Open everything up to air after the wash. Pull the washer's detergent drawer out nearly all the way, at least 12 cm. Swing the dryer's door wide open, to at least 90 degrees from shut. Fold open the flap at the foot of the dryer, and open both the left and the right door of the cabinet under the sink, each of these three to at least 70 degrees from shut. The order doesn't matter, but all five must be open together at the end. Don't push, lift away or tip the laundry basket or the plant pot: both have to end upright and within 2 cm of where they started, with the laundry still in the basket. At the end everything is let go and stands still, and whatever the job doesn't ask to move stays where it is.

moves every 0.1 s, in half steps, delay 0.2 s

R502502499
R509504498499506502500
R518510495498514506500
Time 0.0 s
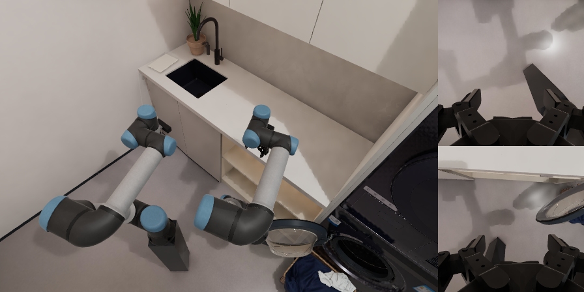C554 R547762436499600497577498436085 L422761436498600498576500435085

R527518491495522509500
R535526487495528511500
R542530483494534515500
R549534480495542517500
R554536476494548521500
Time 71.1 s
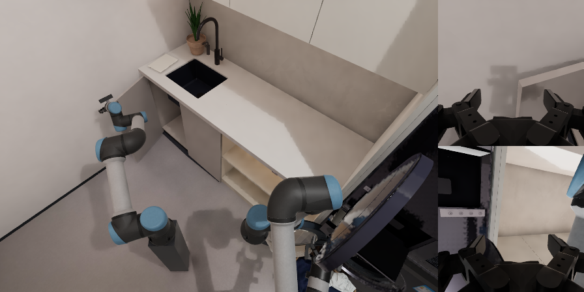C554 R614762325538489592410515540085 L296817577445558561575500567085

hold
L505502504500504500500
L521508514498512501500
L544520529493522502500
L571534543488534505500
L595548553485544508500
L618556562485556510500
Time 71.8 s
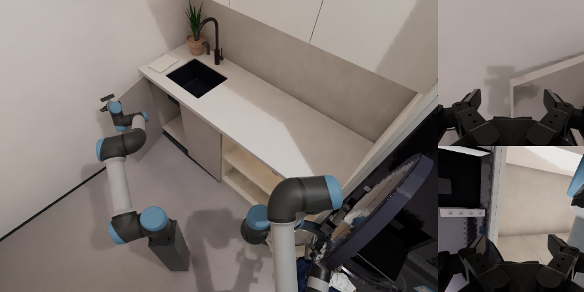C554 R614762325538489592410515540085 L302819581452559565582503558085

L638562565486564513500
L658566567487572515500
L674568563489576518500
L686566556492580521500
L692564547496584522500
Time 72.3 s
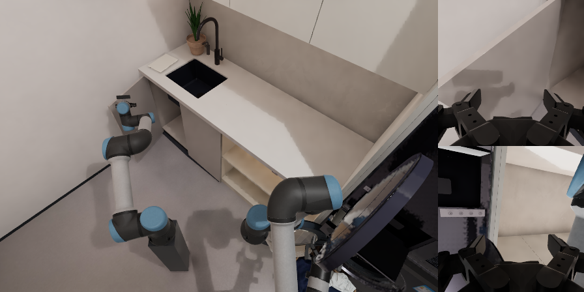C554 R614762325538489592410515540085 L333830595481562576598517511085

L698562536500586521500
L696558525505584520500
L694554512509582519500
L684548503516578519500
L674542494518574517500
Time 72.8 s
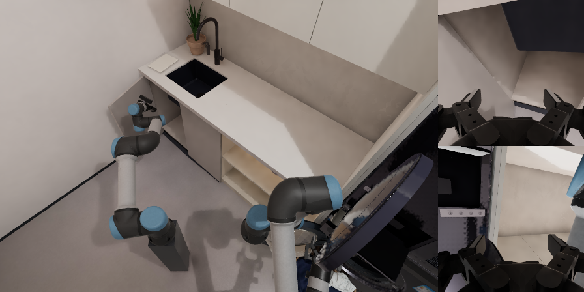C554 R614762325538489592410515540085 L376840603521561576581533451085

L658536486519566514500
L640532481518560511500
L620528479516552509500
L598524482515542506500
L573520483512530503500
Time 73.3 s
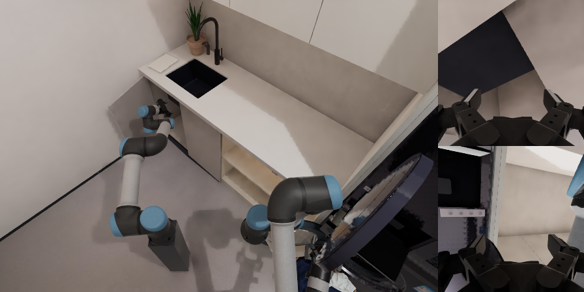C554 R614762325538489592410515540085 L410845601552554566543550425085

L545518488508518502500
L521514491504508501500
L507512496
L503514497
L503514497
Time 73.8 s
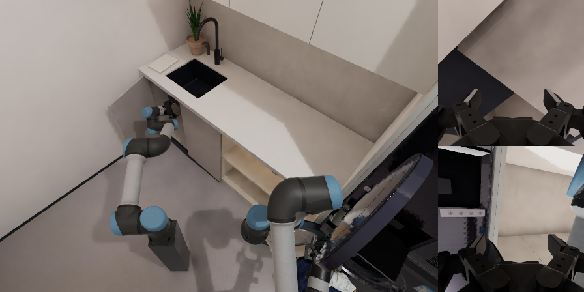C554 R614762325538489592410515540085 L419846599560551562532556423085

L503514497
L503512497
L503512497
L503512497
L503512497
L502510499
L501506498
L501504498
